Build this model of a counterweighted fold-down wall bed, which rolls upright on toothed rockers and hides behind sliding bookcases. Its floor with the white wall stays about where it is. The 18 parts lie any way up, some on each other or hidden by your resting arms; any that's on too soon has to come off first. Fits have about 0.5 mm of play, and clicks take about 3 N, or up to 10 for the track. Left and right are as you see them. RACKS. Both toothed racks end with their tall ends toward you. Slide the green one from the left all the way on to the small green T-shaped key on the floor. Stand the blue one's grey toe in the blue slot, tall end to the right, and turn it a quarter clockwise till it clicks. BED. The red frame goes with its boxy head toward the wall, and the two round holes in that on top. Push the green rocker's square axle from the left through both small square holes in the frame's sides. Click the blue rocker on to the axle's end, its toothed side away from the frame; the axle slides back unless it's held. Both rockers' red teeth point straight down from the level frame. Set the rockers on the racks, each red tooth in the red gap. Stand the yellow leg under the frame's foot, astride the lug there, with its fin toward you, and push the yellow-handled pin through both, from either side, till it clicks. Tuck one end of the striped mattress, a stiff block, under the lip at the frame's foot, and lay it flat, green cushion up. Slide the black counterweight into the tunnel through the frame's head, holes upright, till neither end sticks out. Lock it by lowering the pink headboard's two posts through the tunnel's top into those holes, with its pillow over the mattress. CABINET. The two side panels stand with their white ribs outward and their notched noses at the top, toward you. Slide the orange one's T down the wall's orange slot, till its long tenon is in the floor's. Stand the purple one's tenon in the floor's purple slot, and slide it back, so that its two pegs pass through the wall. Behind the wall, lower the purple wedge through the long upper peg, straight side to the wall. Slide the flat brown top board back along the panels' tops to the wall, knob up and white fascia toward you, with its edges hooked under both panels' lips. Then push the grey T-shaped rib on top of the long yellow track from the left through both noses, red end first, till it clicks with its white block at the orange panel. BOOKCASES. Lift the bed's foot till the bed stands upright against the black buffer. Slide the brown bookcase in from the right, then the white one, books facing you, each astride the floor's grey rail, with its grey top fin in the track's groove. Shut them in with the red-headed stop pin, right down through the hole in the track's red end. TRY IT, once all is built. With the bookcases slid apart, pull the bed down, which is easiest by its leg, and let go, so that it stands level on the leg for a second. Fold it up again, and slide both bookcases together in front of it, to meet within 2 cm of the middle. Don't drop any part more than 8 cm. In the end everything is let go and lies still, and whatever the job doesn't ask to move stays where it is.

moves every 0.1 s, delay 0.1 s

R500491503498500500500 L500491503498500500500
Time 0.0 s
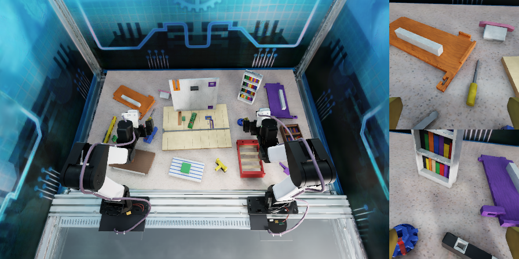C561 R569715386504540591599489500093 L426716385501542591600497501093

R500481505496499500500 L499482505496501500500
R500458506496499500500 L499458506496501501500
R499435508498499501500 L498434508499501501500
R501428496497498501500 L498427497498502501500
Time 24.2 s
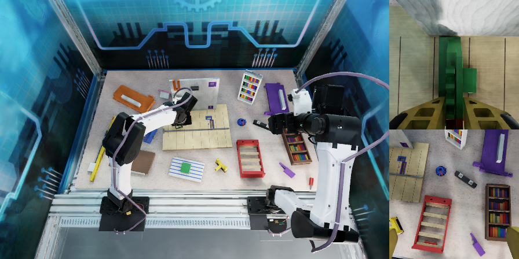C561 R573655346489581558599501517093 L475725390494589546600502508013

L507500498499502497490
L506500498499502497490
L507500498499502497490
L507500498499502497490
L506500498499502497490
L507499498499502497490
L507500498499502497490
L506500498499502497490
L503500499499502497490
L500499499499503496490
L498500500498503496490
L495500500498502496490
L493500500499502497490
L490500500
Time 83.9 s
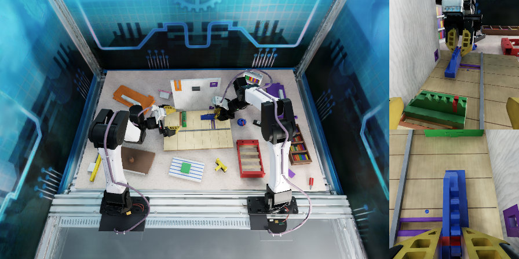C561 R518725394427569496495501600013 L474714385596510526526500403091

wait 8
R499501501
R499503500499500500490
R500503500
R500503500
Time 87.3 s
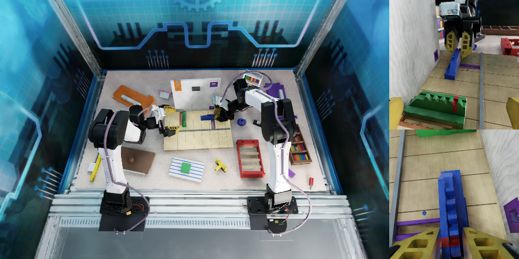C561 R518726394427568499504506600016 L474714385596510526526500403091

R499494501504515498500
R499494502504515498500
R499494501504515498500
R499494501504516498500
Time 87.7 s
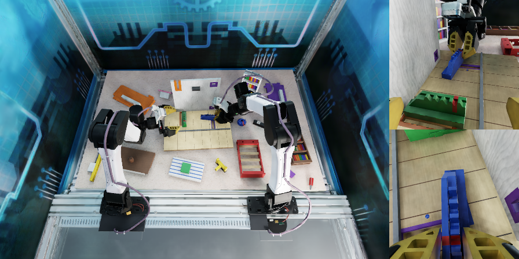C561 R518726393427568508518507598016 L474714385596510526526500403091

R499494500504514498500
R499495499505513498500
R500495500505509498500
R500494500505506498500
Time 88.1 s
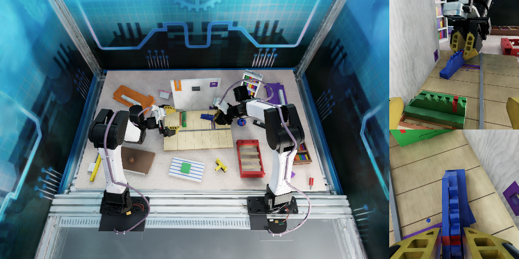C561 R517726392429568517530507595016 L474714385596510526526500403091

R500494501504503498500
R501495501505502498500
R501494501505502498500
R501495500505502498500
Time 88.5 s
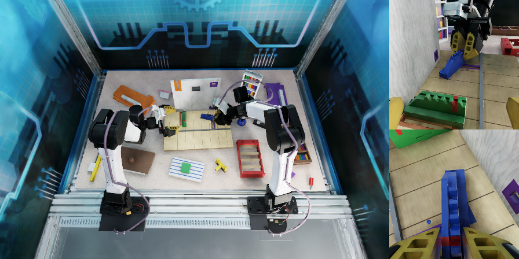C561 R517726392430569519532508594016 L474714385596510526526500403091

R501495501505501498500
R501495501504501499500
R500494503
R500495503
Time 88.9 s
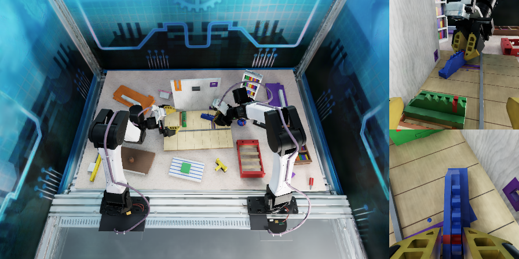C561 R518726391432570521534504594016 L474714385596510526526500403091

R499495503
R498495502
R499495502
R499496501
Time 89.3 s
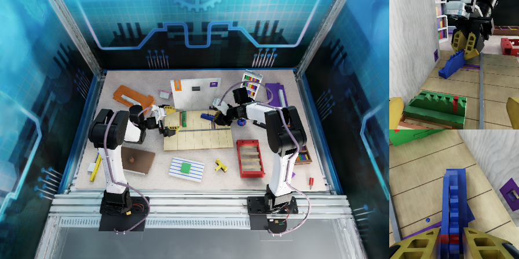C561 R518726392432570523534503594016 L474714385596510526526500403091

R499498500
hold
hold
R499499501499506501500
R499500501499512501500
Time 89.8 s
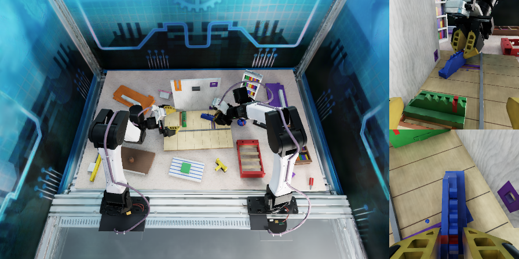C561 R518725392432569523535503594016 L474714385596510526526500403091

R498500500499517501500
R498499502500520500500
R498498504501522500500
R499498506501523500500
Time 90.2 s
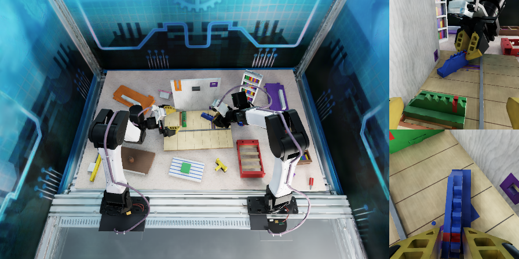C561 R517725390435569532547504588016 L474714385596510526526500403091

R499499506501524500500
R499499505501524500500
R500499506501525500500
R500499506501525501500
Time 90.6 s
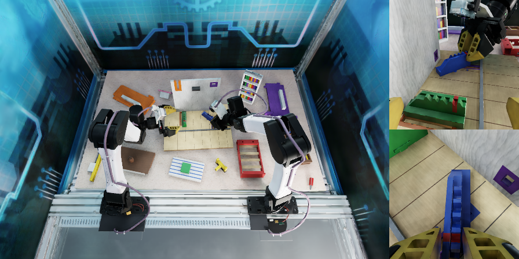C561 R516725389444570544564504576016 L474714385596510526526500403091

R501499506501525501500
R501499506501524501500
R501498506502522500500
R499498504502518500500
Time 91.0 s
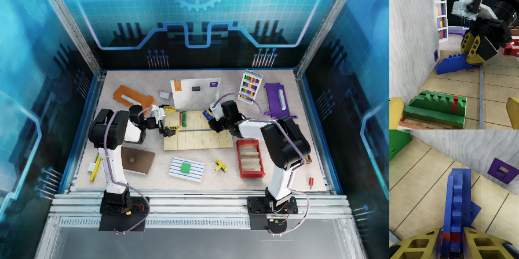C561 R514726388454570554579504562016 L474714385596510526526500403091

R501498504502513500500
R502498505502509500500
R502498505502506500500
R502498504502504500500
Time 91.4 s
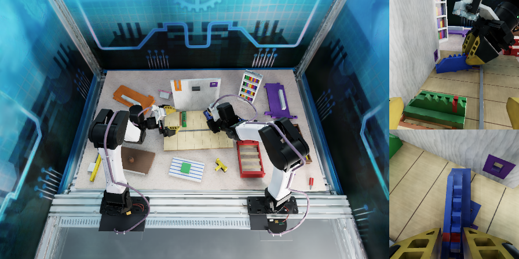C561 R513726388459570558585505553016 L474714385596510526526500403091

R502498504502503499500
R502498504502502499500
R502498504
R501498504
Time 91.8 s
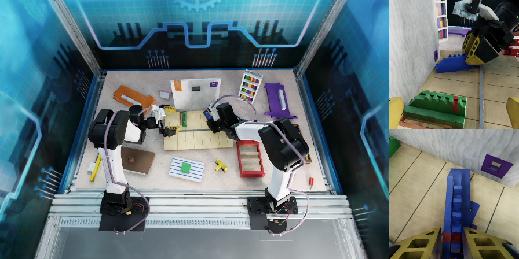C561 R514726388461570559586504552016 L474714385596510526526500403091

R501499503
R500499502
hold
hold
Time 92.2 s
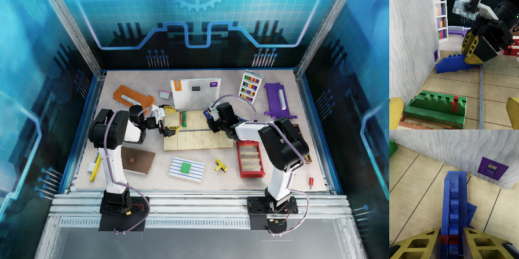C561 R514725389461570561586503551016 L474714385596510526526500403091

hold
R500500501500500500484
R500500501500500500484
R500500501500500500488
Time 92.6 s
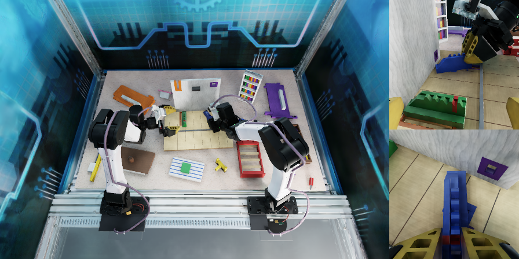C561 R514725389462570561586503551013 L474714385596510526526500403091

R500500501500500500488
R500500501500500500488
R500500501
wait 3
R500500501500504501490
R501500502500508501490
R500501502500511501490
R499501501500512501490
R499501501500512501490
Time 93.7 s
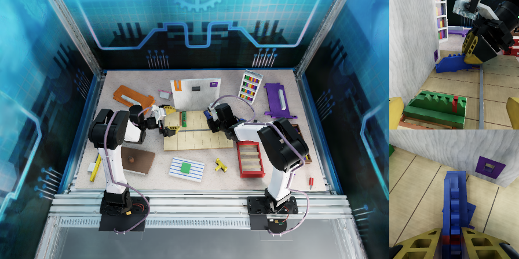C561 R514725389465570563589504546013 L474714385596510526526500403091

R499501501499512501490
R499501502499512501490
R498501502499512501490
R498501502499512501490
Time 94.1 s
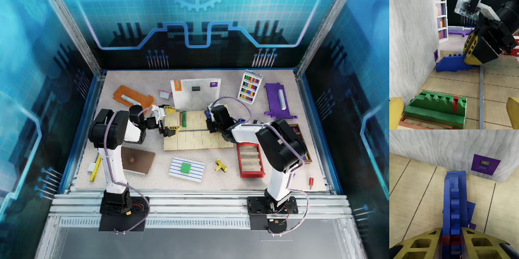C561 R513725388471569566593504537013 L474714385596510526526500403091

R498502502499512500490
R497501502500512500490
R497501502500512500490
R497502502500512500490
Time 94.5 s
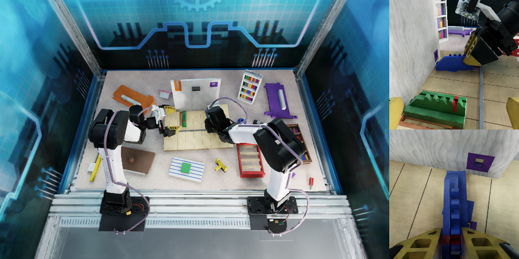C561 R513725388478569569596505527013 L474714385596510526526500403091

R497501502499512500490
R497501502499512500490
R497502501499511500490
R496502502500511500490
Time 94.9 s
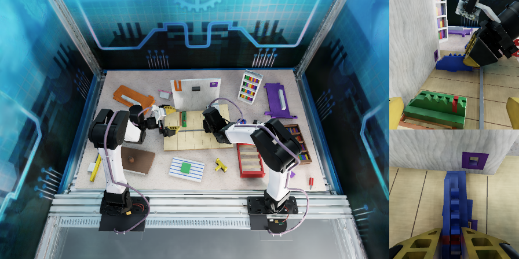C561 R512725388485570570598505517013 L474714385596510526526500403091

R496502502500511500490
R496501501500509500490
R497501501500506500490
R497501501500504500490
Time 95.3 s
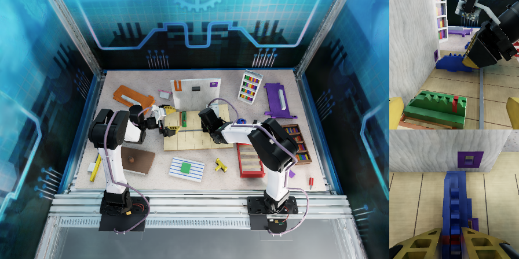C561 R512725388491569571600505508013 L474714385596510526526500403091

R497501501
R497501501
R497501501
R497501501
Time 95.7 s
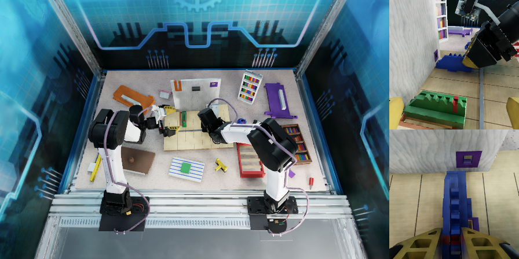C561 R512725388492569571600505506012 L474714385596510526526500403091

R498501501
hold
hold
hold
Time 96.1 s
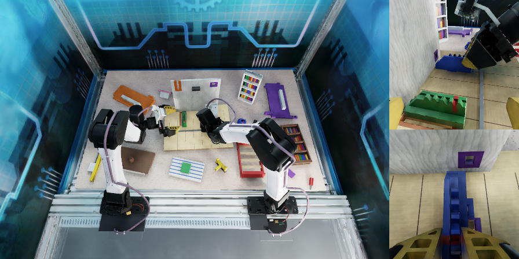C561 R511725389493569572600504505012 L474714385596510526526500403091

R500501501500499500514
R500501501500499500510
R500501501500499500508
R502504498
R503506497
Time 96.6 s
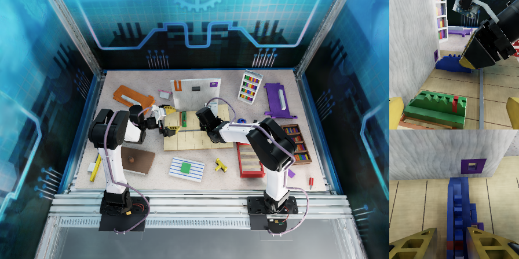C561 R510724390492568573600506505022 L474714385596510526526500403091

R503507497
R503506497
R503506497
R503506497
R503506497
R502506496
R502505497
R501503498
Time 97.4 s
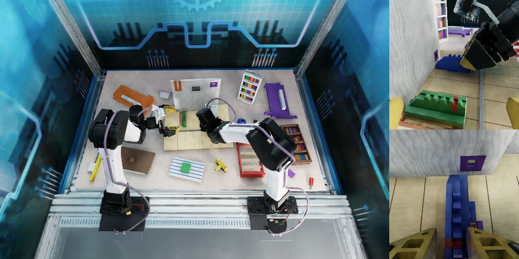C561 R511725389493569572600505505022 L474714385596510526526500403091

hold
hold
hold
R501496495500501500500 L493500501495496503500
R503491490500502500500 L486500501491493505500
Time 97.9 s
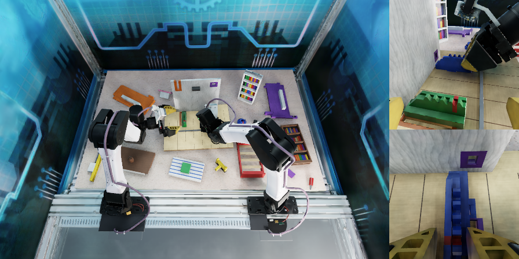C561 R511725389492569572600505506022 L474714385596510526526500403091

R505485485 L479500500487490507500
R505477480500503500500 L475503499484488509500
R504469474500503501500 L471508494481486511500
R505463471500504502500 L469511488478485512500
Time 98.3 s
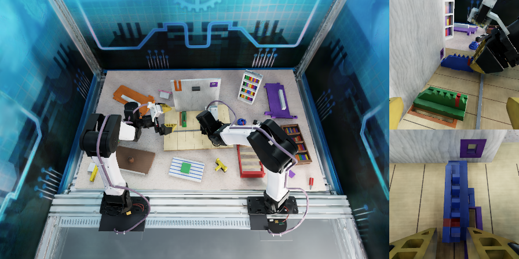C561 R511725385492571570600504507022 L468709385594516531533494406091

R507470468495507505511 L462506492478482514500
R509480466489511508511 L457500497479480516500
R512492463482515510521 L448488498481477518500
R512498459477517511516 L441476499483475520500
